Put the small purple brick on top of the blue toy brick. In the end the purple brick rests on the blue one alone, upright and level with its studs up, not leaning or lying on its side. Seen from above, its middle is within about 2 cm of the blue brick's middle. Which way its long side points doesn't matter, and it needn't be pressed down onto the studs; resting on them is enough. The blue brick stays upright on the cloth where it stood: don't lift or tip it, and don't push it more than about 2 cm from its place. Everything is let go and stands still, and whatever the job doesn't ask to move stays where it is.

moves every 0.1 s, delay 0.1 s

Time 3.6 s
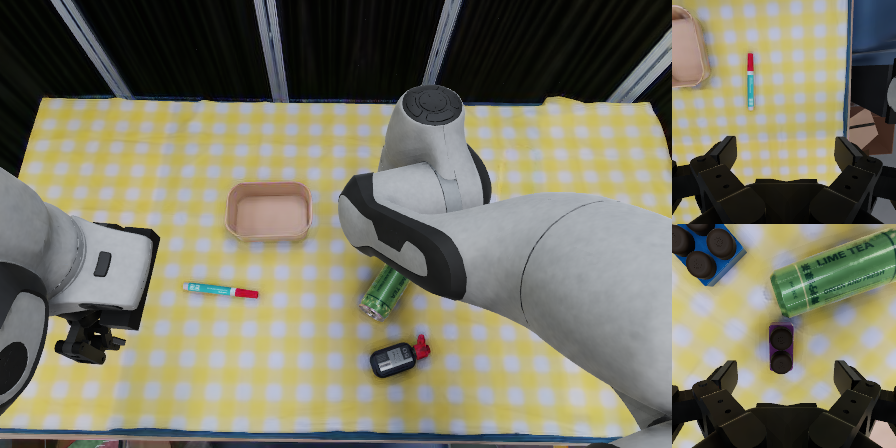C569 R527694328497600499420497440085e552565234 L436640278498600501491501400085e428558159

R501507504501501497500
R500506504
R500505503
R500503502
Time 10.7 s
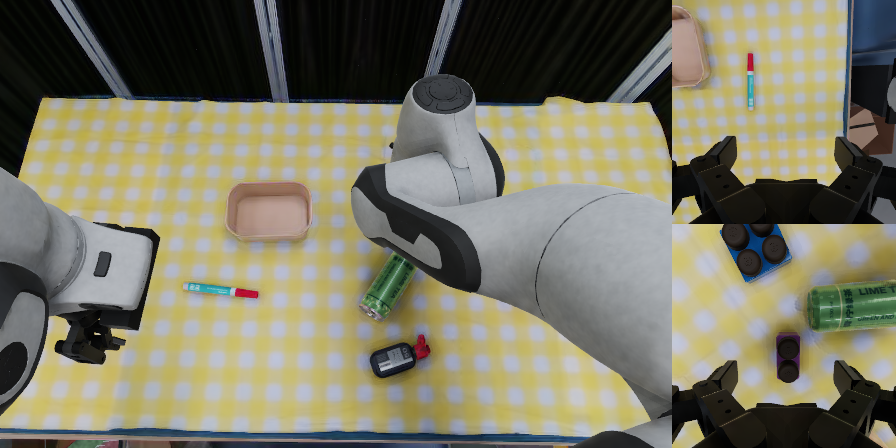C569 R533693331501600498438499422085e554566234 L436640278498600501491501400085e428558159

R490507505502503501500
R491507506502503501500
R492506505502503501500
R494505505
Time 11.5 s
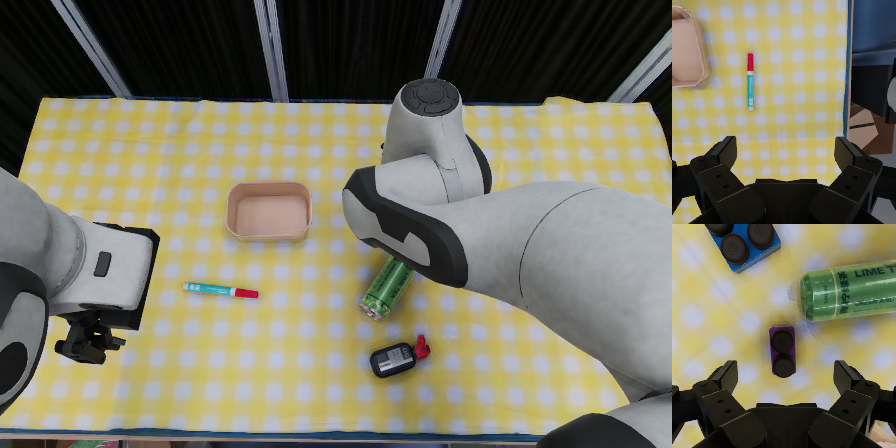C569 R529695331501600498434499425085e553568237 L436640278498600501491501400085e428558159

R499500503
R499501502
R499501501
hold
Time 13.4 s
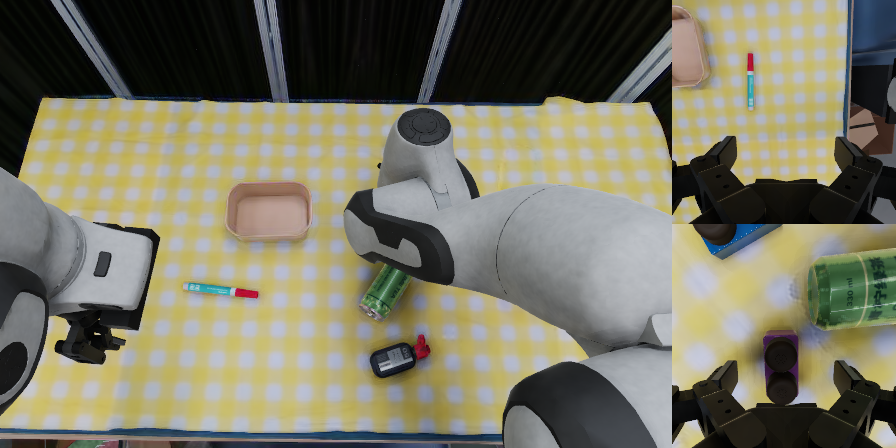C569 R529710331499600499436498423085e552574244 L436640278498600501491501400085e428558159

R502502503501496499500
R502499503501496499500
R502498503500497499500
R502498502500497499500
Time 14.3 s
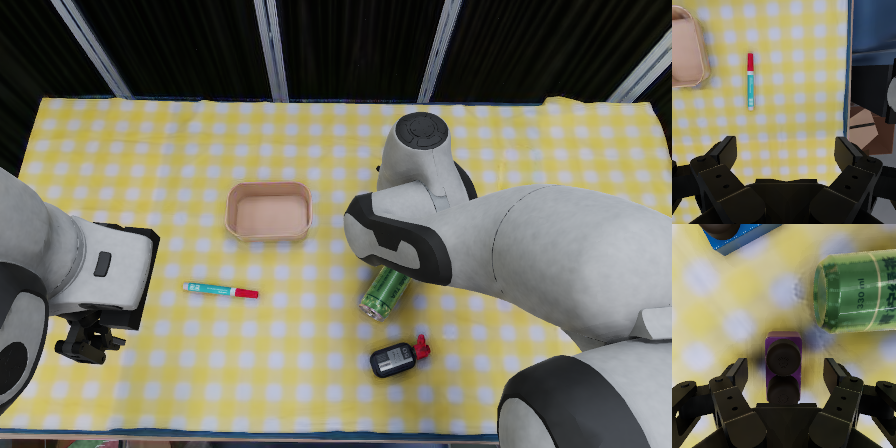C569 R529712332500600500439499421060e552575245 L436640278498600501491501400085e428558159

R501500500500500500460
R500500499500500500460
R500500499500500500470
R500500499500500500470
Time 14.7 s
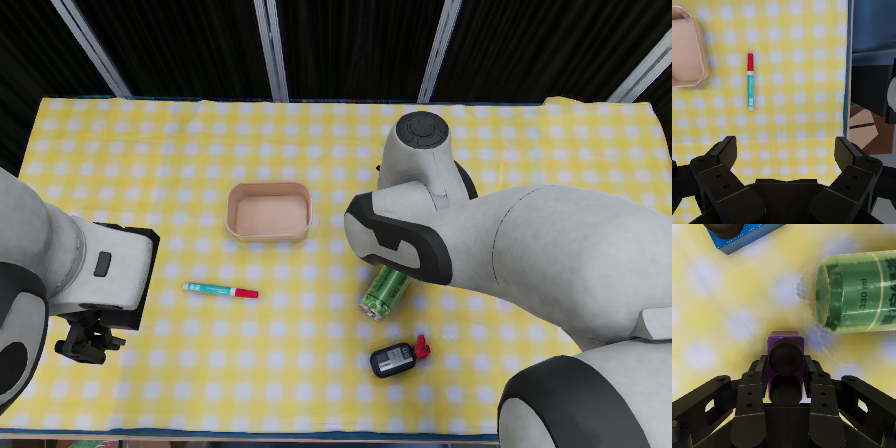C569 R529711332500600500439500421030e552575245 L436640278498600501491501400085e428558159

R500500499499500500470
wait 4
R500490499
R500480500
R501461499500494500490
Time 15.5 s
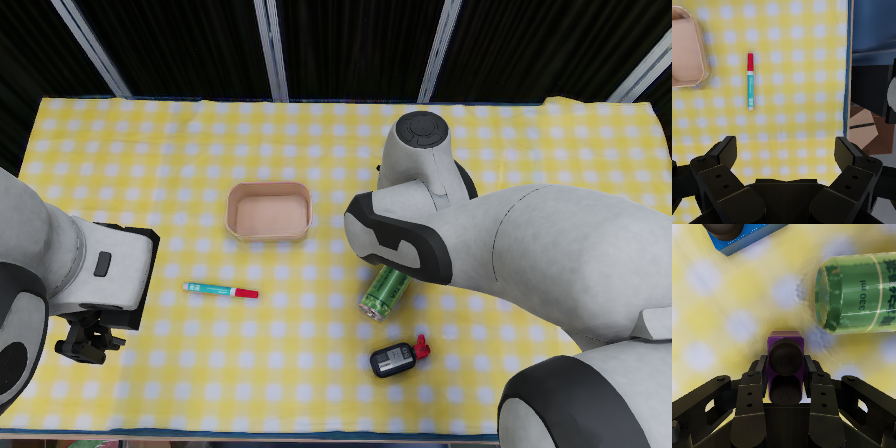C569 R529711332500600499439499421030e552574244 L436640278498600501491501400085e428558159

R501444498500489501490
R514433491500485501490
R527429484500484501490
R537446477500486502490
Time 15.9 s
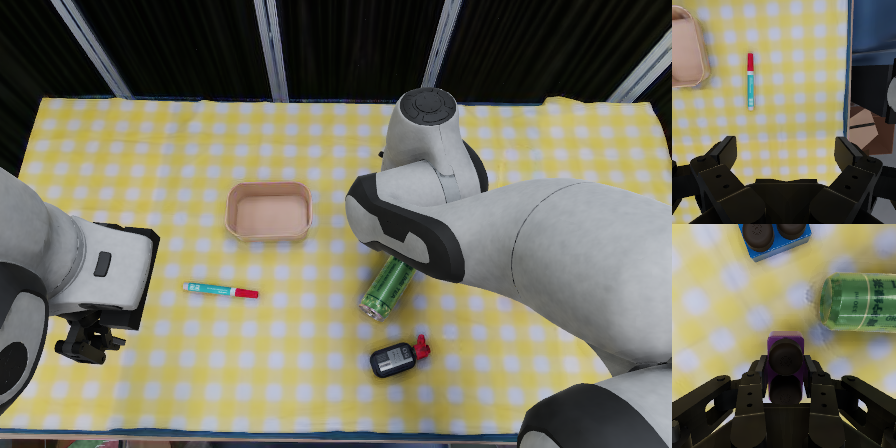C569 R532699334501600499449500414030e554570239 L436640278498600501491501400085e428558159

R542466469500488502490
R542484465500489503490
R528495468499493503490
R526499470500493503490
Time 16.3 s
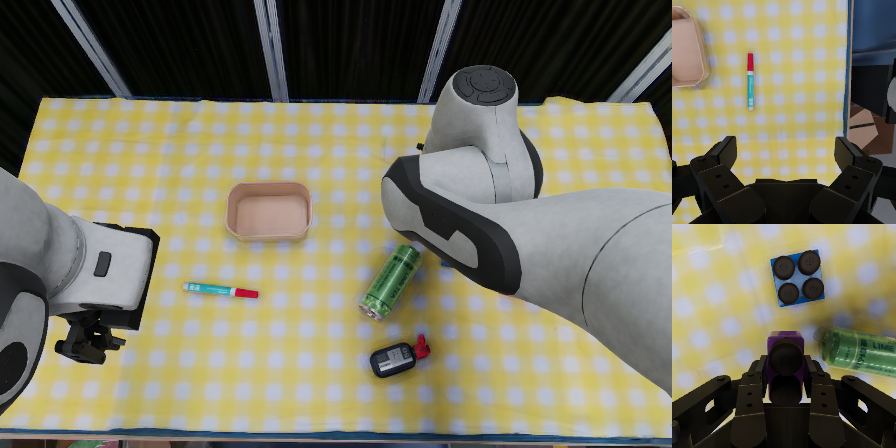C569 R546687329502600499462500408030e557563230 L436640278498600501491501400085e428558159

R523499474501493503490
R523499477502493503490
R522497479502494503490
R516496482503496503490
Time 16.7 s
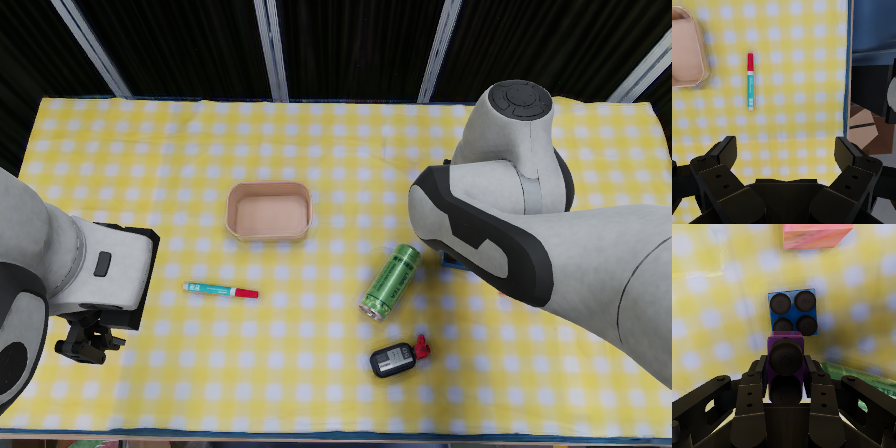C569 R555689324502600497470498405030e560561227 L436640278498600501491501400085e428558159

R510499485503497503490
R506502487503497503490
R504504488503497502490
R504504489502498502490
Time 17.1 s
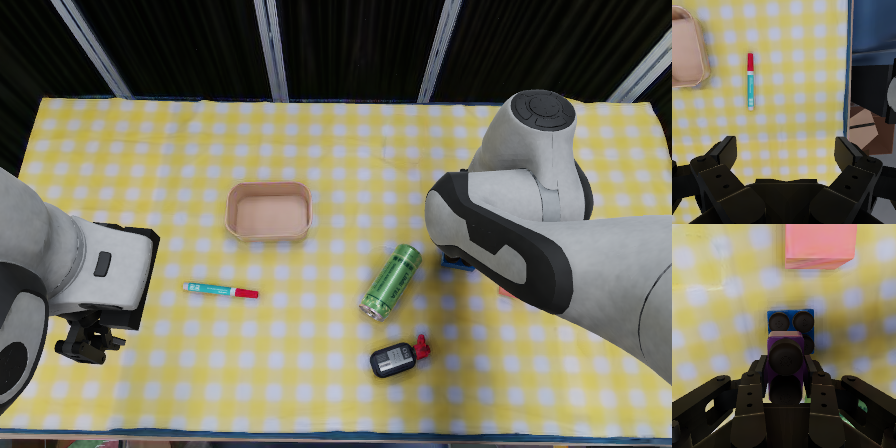C569 R560690321502600497475498403030e561560225 L436640278498600501491501400085e428558159

R504504490502498502490
R505504491503498502490
R505505492503499502490
R505505492503499502490
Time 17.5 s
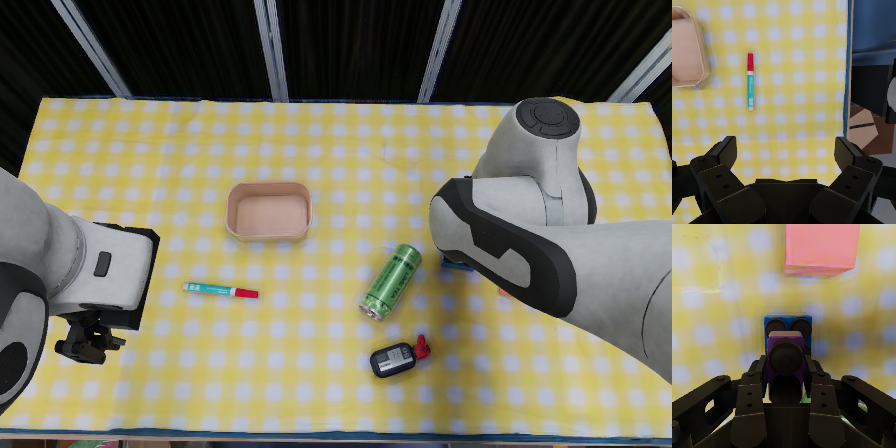C569 R561691320501600497478497402030e562560225 L436640278498600501491501400085e428558159

R503504493502500502490
R501502494502500502490
R499501496503501502490
R498500496503501502490
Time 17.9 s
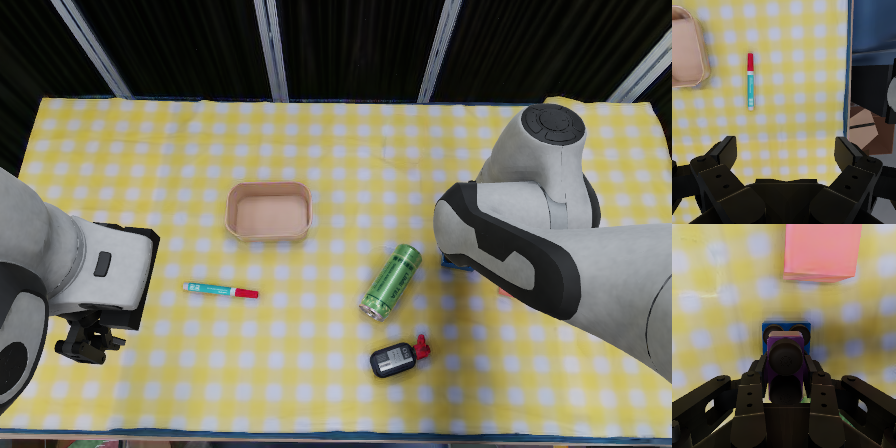C569 R563692319501600497480497402030e562560225 L436640278498600501491501400085e428558159

R498500496503501502490
R498500495502501502490
R498500495
R499498496
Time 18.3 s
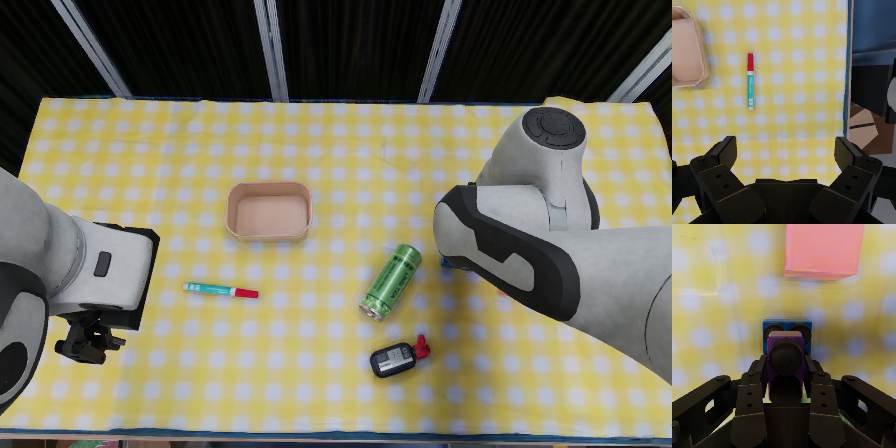C569 R563693319500600498480498402030e562560225 L436640278498600501491501400085e428558159

R500496497
R500496498
R500496499
hold
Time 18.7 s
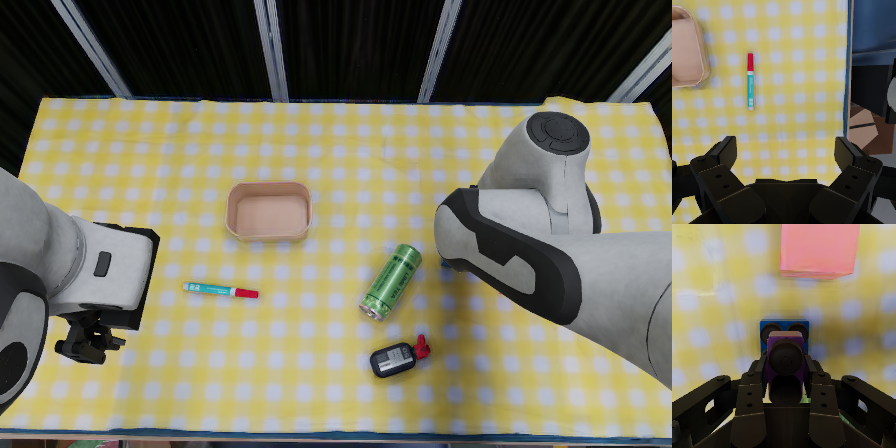C569 R563693318500600499479499402030e562559224 L436640278498600501491501400085e428558159

hold
hold
R499502500
R499502500
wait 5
R500508501
R501516501
R502522501
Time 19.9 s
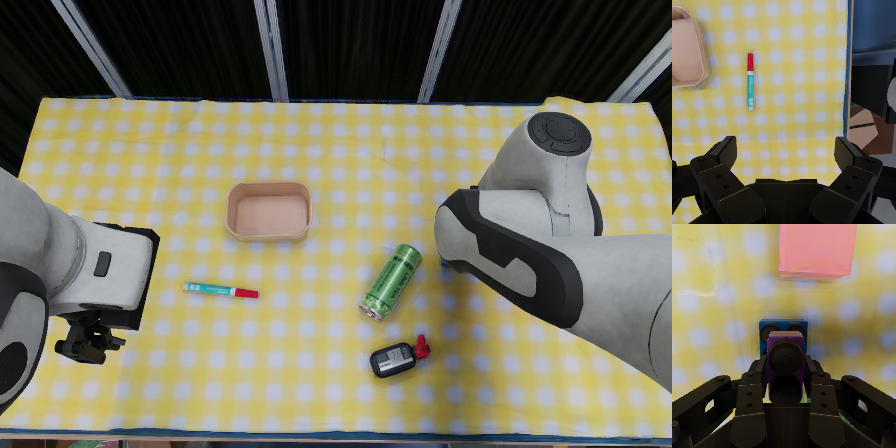C569 R563692317500600499479499402030e562559224 L436640278498600501491501400085e428558159

R502526502
R502525503
R502521504
R502515505
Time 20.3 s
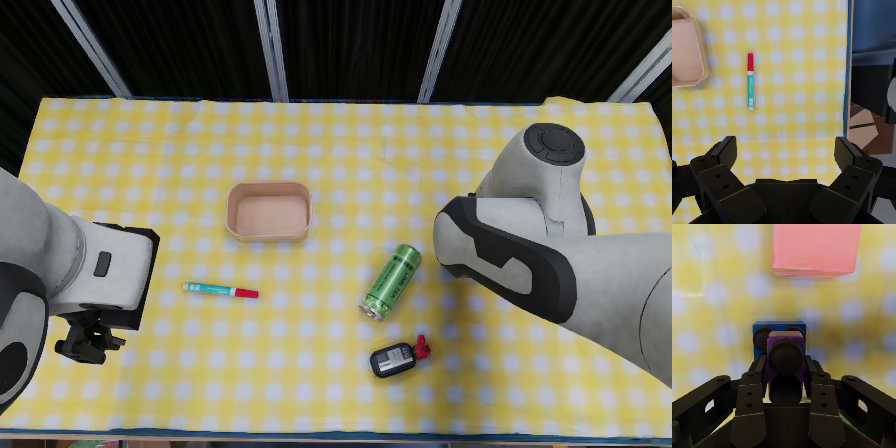C569 R562698316498600498478498402030e563561227 L436640278498600501491501400085e428558159

R502510505
R502506505
R503504505
R503503505
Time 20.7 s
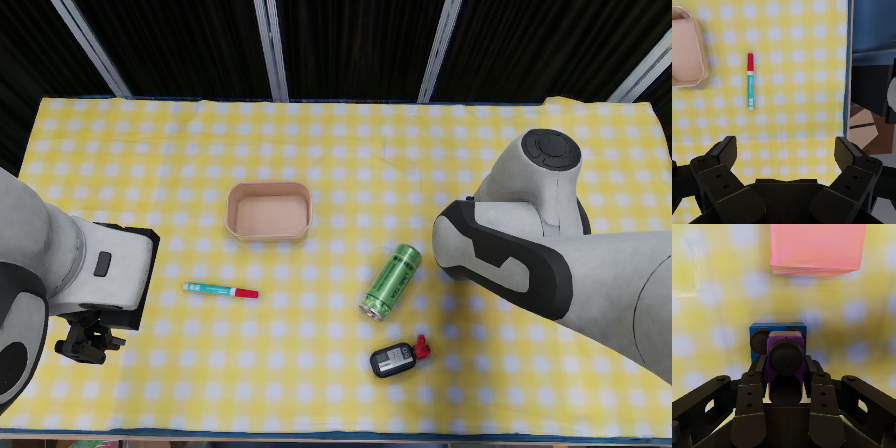C569 R562700316498600498478498402030e563562228 L436640278498600501491501400085e428558159

R503503505
R502503505
R502503505
R502503504501499498523
R501503503500500499523
R501502503500501500523
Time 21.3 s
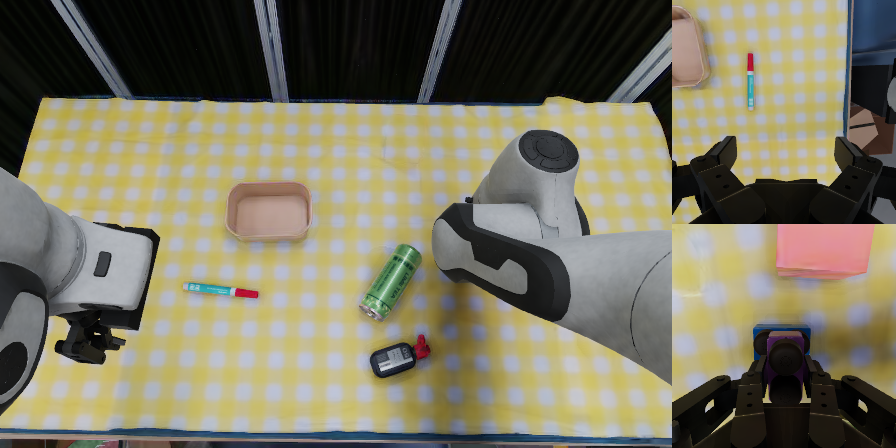C569 R563701317499600499480499402034e563562229 L436640278498600501491501400085e428558159

R500500502500502500516
R500499503
R500499502
hold
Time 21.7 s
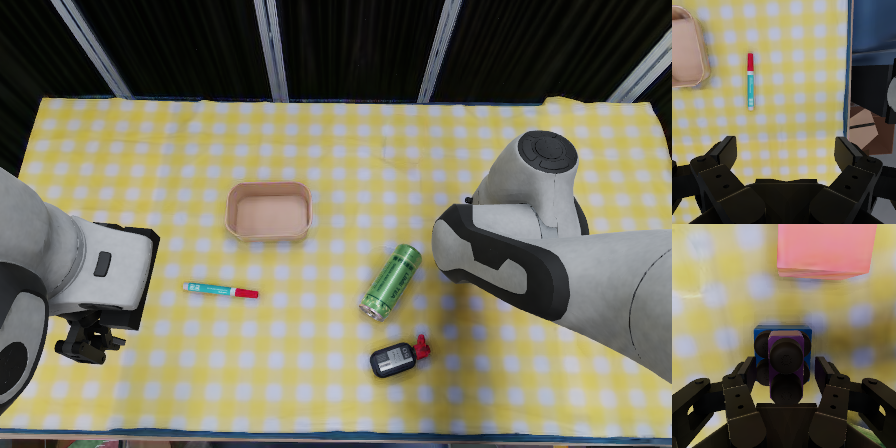C569 R563701317500600499479499402053e563562229 L436640278498600501491501400085e428558159

hold
hold
hold
hold
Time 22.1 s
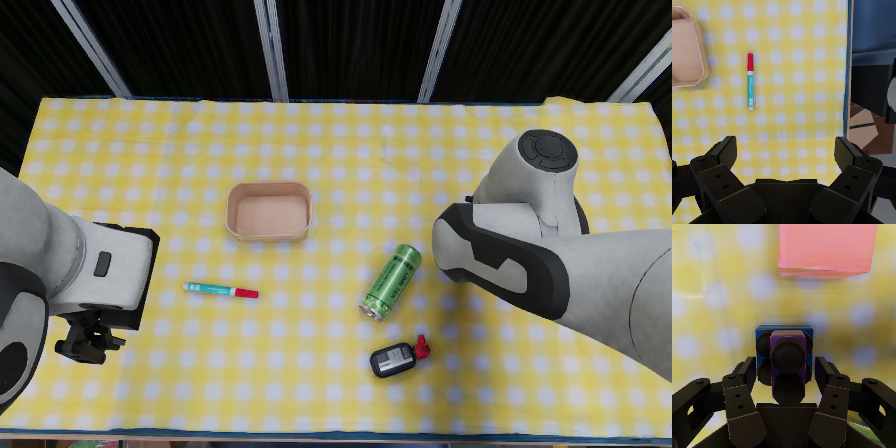C569 R563701318500600500479499402053e563563229 L436640278498600501491501400085e428558159

hold
R500493500500499500532
R500486500500499500532
R500474500500499500531
R499462498499499500518
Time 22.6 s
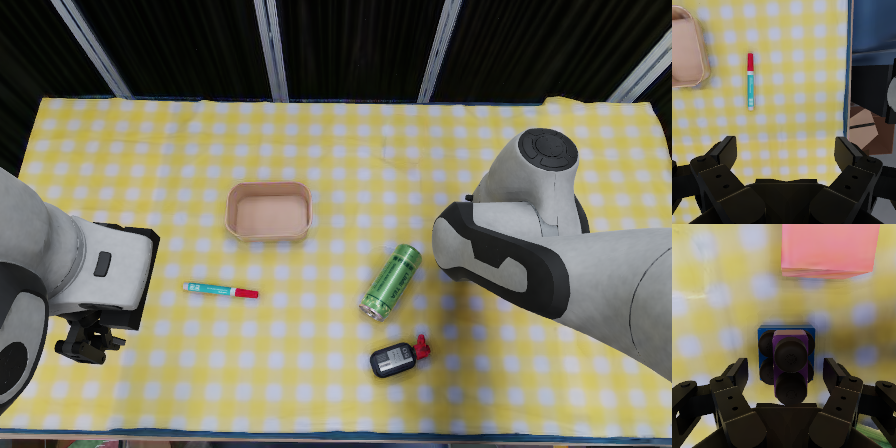C569 R563701318500600500479500402074e563562229 L436640278498600501491501400085e428558159

R499449495499499500505
R498440492
R497442490
R495448489
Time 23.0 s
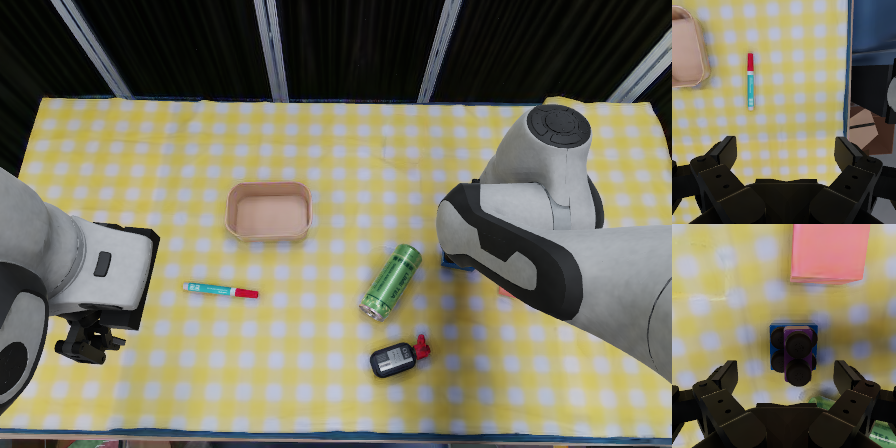C569 R564690320502600500478501402085e562559224 L436640278498600501491501400085e428558159

R495465488499499503500
R494479489499499503500
R495490489498498504500
R494495489498498504500
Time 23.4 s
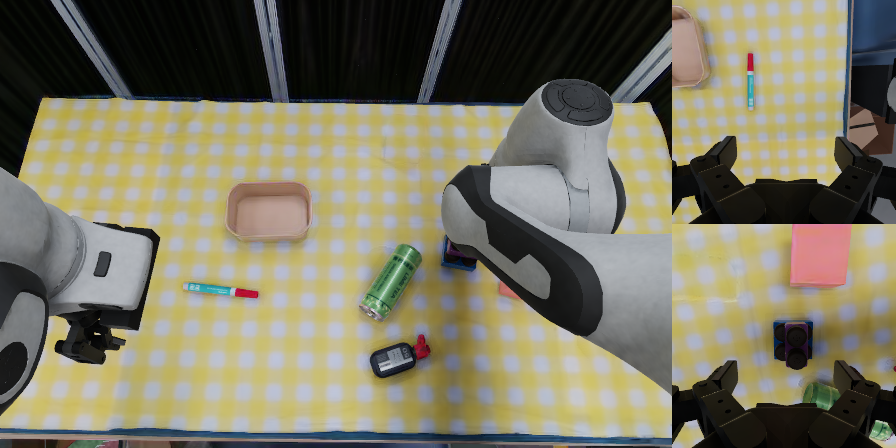C569 R565680320503600501478502403085e560556218 L436640278498600501491501400085e428558159

R494496490498498504500
R494496490498498504500
R496495491499498503500
R498495493
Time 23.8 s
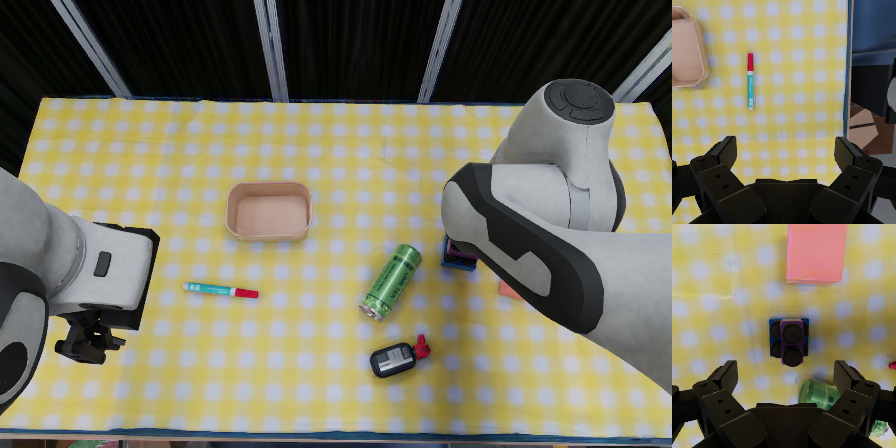C569 R563680319501600499478500402085e560556218 L436640278498600501491501400085e428558159

R500495495
R500497495
R500500496
R500501497
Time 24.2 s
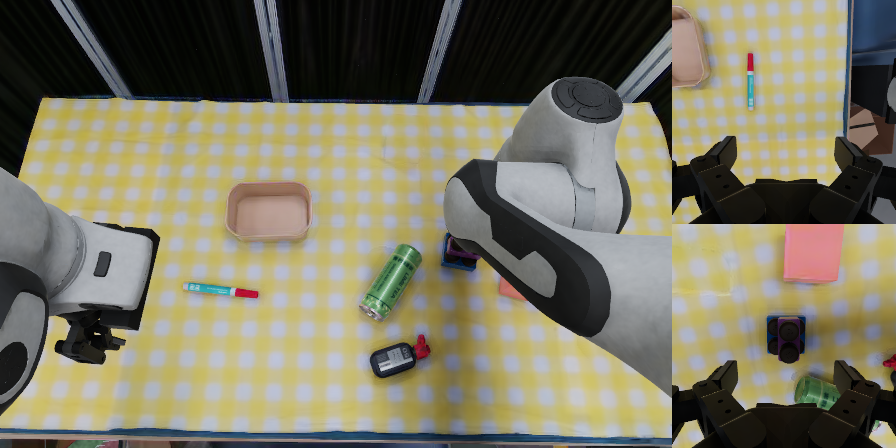C569 R563678318499600499479499402085e559556216 L436640278498600501491501400085e428558159

R500502499
hold
R500501502
R500500502
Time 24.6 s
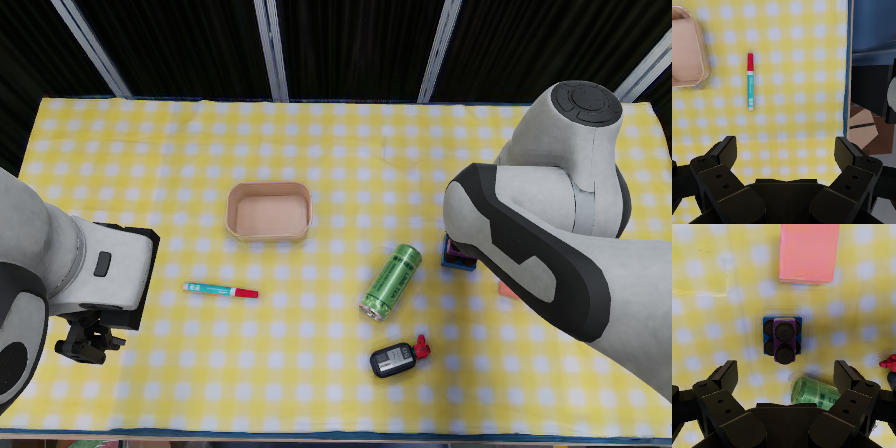C569 R563678317500600499479499402085e559555216 L436640278498600501491501400085e428558159

R500500502
R500500502
R500500502
R500500502
R500500502
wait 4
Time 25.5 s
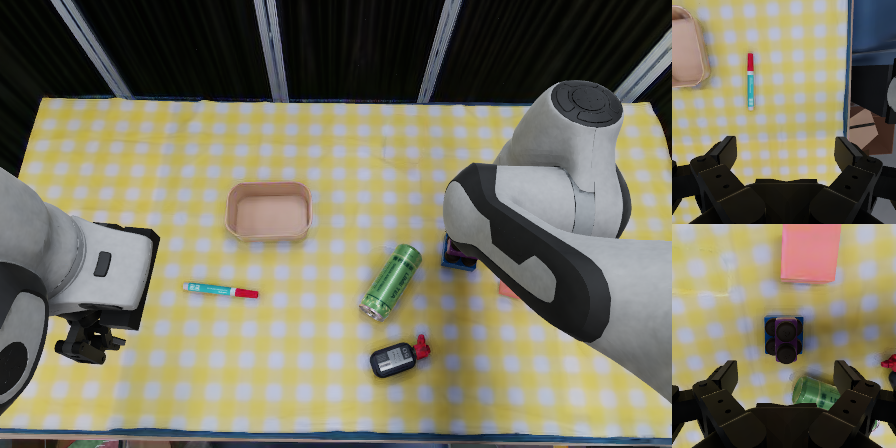C569 R563678317500600500479499402085e559555216 L436640278498600501491501400085e428558159

hold
hold
hold
hold
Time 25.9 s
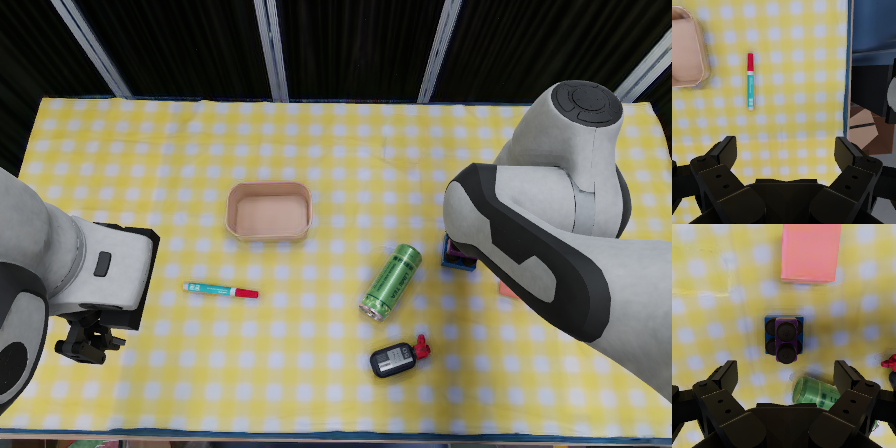C569 R563678317500600500479500402085e559555216 L436640278498600501491501400085e428558159

hold
hold
hold
hold
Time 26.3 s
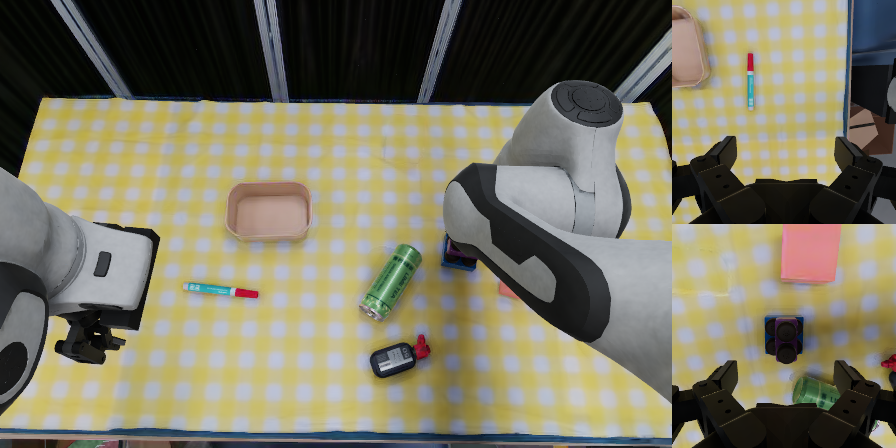C569 R563678317500600500479500402085e559555216 L436640278498600501491501400085e428558159

hold
hold
hold
hold
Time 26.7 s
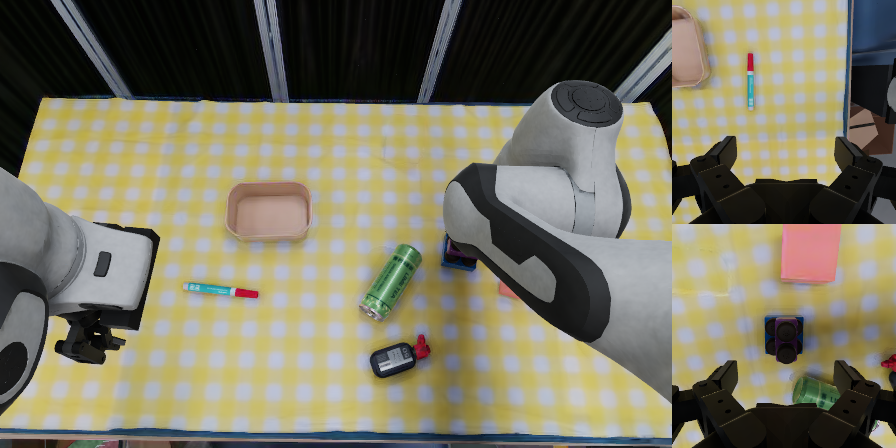C569 R563678317500600500479500402085e559555216 L436640278498600501491501400085e428558159

done
